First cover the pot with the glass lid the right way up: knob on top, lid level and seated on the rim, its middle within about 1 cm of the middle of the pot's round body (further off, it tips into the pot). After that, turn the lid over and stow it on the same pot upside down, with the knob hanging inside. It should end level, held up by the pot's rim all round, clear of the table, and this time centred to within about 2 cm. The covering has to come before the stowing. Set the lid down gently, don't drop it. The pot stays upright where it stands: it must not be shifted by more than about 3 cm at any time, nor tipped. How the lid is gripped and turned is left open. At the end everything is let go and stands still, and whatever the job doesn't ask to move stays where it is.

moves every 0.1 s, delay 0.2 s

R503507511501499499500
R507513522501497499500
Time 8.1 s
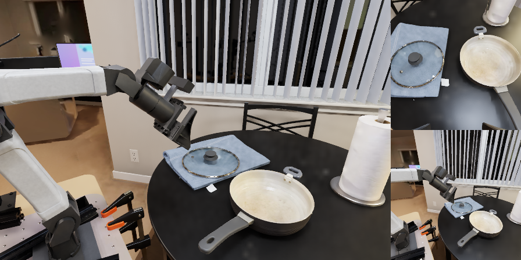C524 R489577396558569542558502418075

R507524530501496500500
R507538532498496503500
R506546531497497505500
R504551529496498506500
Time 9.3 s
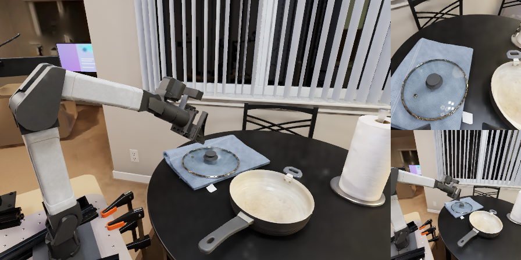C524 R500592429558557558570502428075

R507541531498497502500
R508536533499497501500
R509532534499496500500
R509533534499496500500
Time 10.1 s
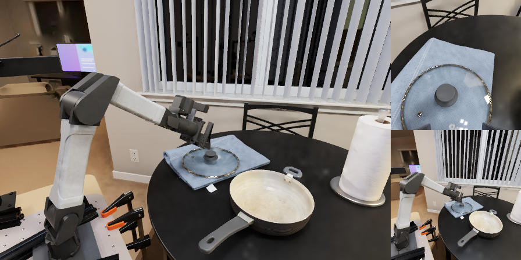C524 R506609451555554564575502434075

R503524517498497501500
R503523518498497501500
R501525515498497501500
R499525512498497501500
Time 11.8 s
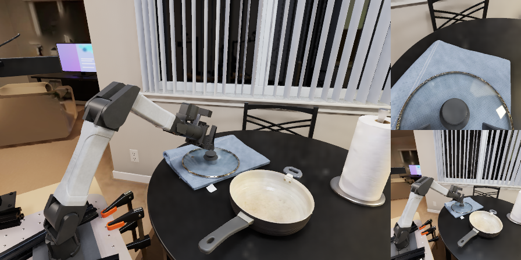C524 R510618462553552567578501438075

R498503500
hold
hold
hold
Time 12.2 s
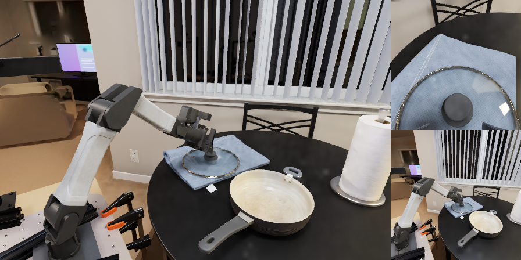C524 R509620463551553567579501439075

R505505505
R510510511
R514515515
R513517514
R511514511
R509509508
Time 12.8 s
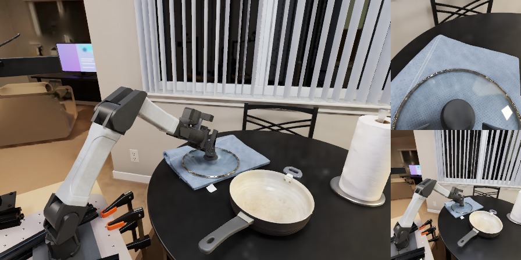C524 R512624467551553567579501439075

R507506507
R506506506
R506507505
R505509504
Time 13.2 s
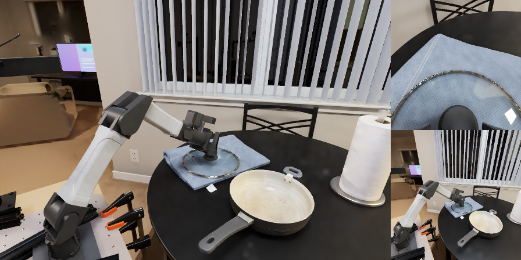C524 R515627470552553568579501439075

R505509503
R504509503
R504507502
R503505501
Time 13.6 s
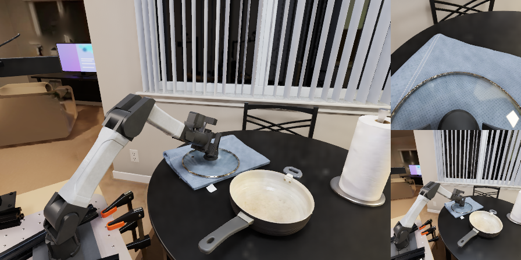C524 R516629472551553568579501439075

R502503500
R501502499
R501502499
R501502499
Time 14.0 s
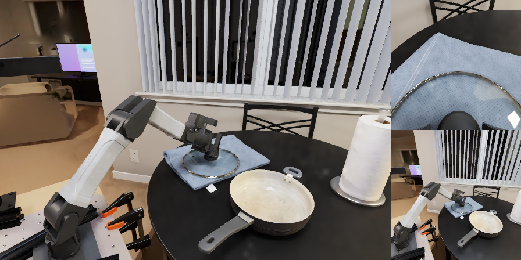C524 R516630472551553568579501439075

R501502499
hold
hold
hold
hold
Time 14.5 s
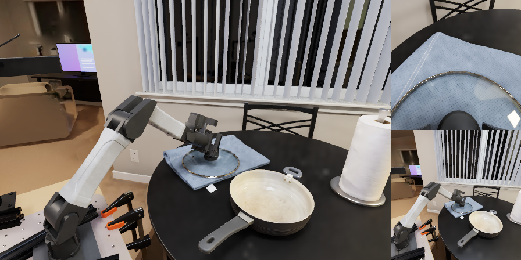C524 R516630472551553567579501439075

hold
hold
R501499500500500500460
R500500500500500500460
R500500500500500500460
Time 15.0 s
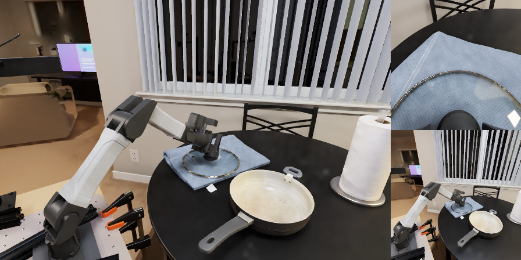C524 R516630472551554567579501439059

R500500500501500501460
R500500500501500501460
R499500501501500501460
R499487502
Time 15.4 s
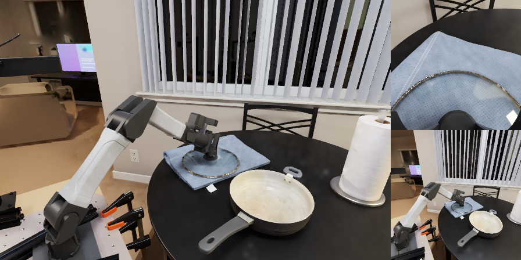C524 R517630472551554567579501439049

R499474501
R500452501
R501430502
R505410501505500496490
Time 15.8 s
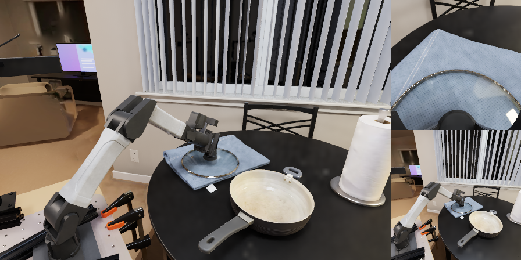C524 R516630471549558565579501439048

R508410505508500493490
R510413509512500490490
R512416511514501489490
R512416511514501488490
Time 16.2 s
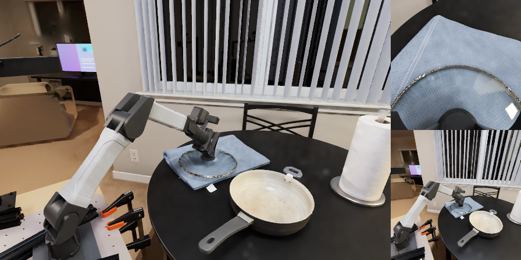C524 R513629469544567560580502440048

R512416511514501488490
R512416511514501488490
R512418511514501489490
R511425510512501489490
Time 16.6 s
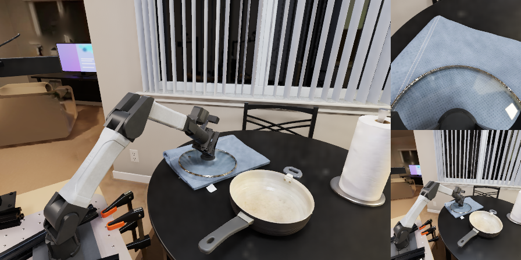C524 R514627469544566561580502440048

R510418504510501491490
R514434487506504495490
R519454472503507498490
R525475461500510500490
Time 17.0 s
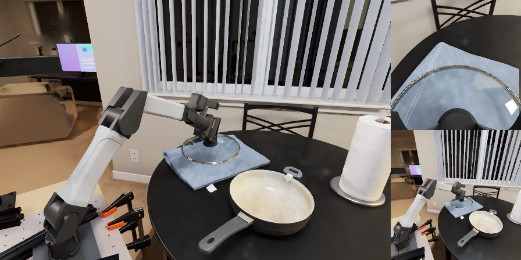C524 R516606472550555567580501440048

R520496466498509502490
R517508466497508503490
R515511465497508504490
R514512460497509504490
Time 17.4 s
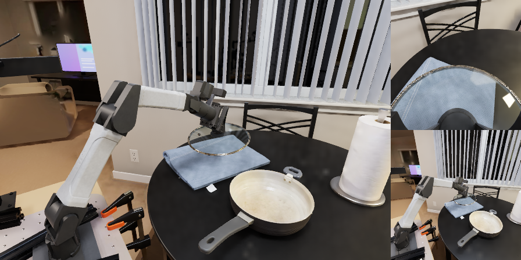C524 R526597462557552564574501433048

R509512465497508504490
R512514461497509504490
R514515458496510504490
R516517455496510505490
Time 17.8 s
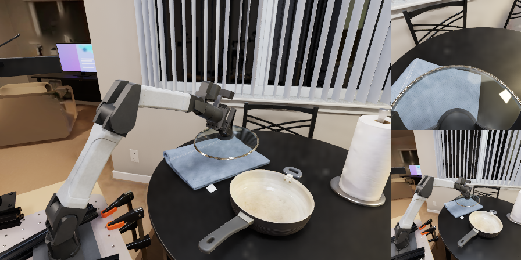C524 R532596454561553560569502428048

R512516462496509505490
R512517460496509505490
R511517459497509505490
R512517456497510505490
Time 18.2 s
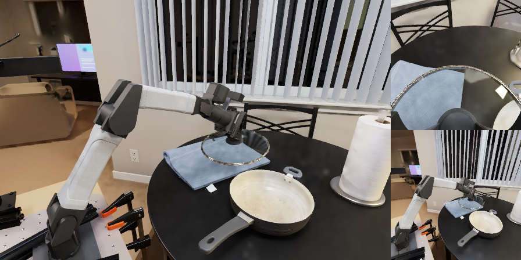C524 R539596443565553554563501422048

R508517463497508505490
R509518462497509505490
R510519461497509505490
R511521458497510506490
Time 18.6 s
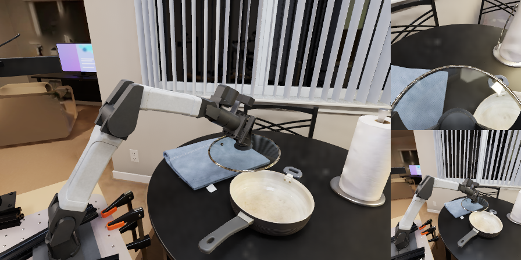C524 R546597432569554548556502417048

R508521464497508506490
R509524462496508506490
R510527462496508506490
R510530463497507506490
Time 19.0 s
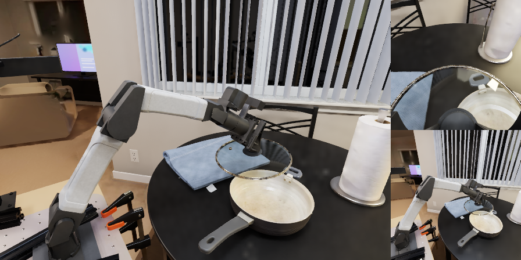C524 R552597422573554542549502413048

R506530470497506506490
R505533474497505506490
R503535479496504506490
R502537482496503507490
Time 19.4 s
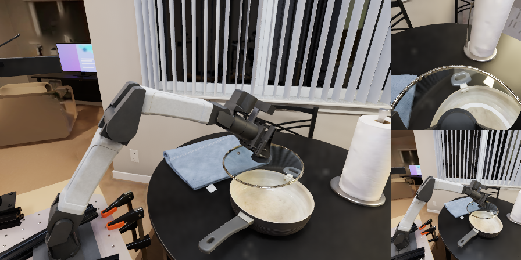C524 R558597412576554537543502410048

R501540483496503508490
R501540484496503508490
R501541485496503508490
R501542487496502508490
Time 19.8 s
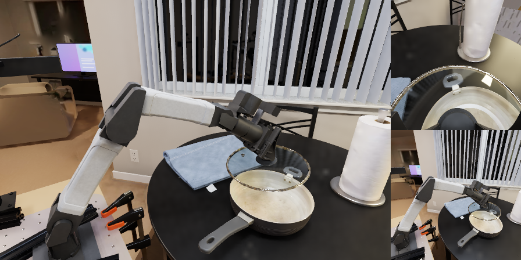C524 R560596408577554535540502408048

R501543489496502508490
R501544489496502508490
R502544489496502508490
R501544491496502508490
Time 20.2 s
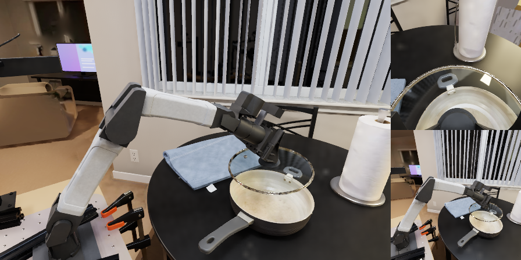C524 R561596406578554533538502408048

R500544493496501508490
R499544495496501508490
R499544496497501508490
R499544496497501508490
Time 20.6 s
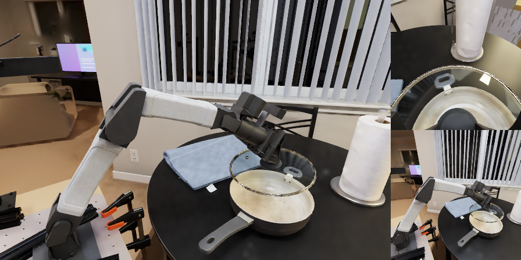C524 R561596404578554533538502407048

R498544496496501508490
R497541496496500508490
R497532496497500506490
R496518496498500504490
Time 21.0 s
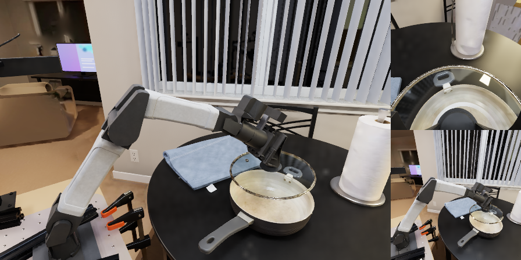C524 R562603405576557532537502407048

R496508497
R497503499
R497502500
R497501500
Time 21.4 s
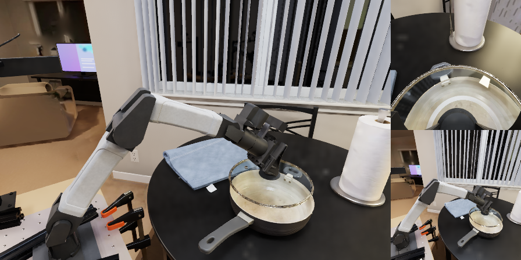C524 R562607404575559531537502407048

hold
hold
R499498501
R500497501
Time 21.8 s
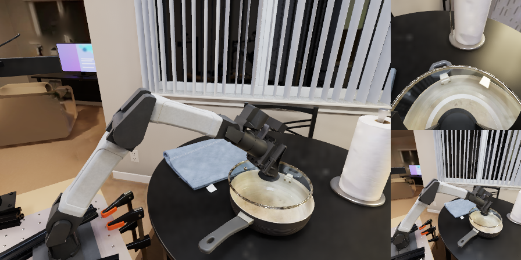C524 R561608403574560531537502407048

R500497501
R500497501
R500497501
R500497501
R501500497500500500490
R502504494500500501490
R503510489499500503490
R504514486499500504490
R505515486499500504490
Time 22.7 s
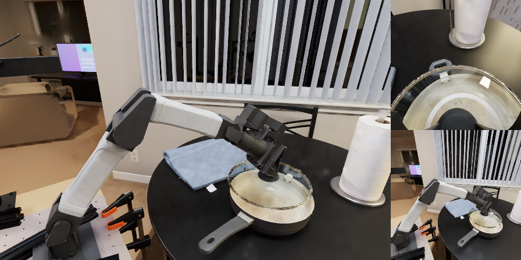C524 R561608403573561530537501407048

R506516491
R504518497
R503519501
R502520503
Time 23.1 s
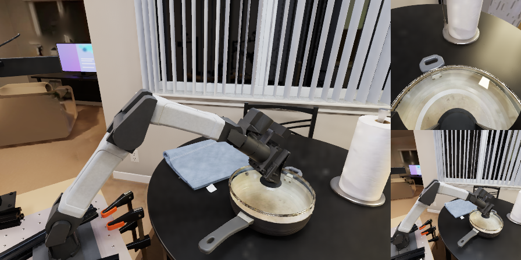C524 R562611398573563528535500406048

R501522502500499503490
R499526501500499504490
R499525501500499503490
R499521501
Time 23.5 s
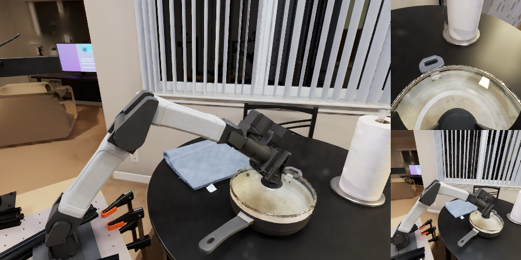C524 R562612398573562528536501407048

R499518501
R500515501
R500515501
R499514501
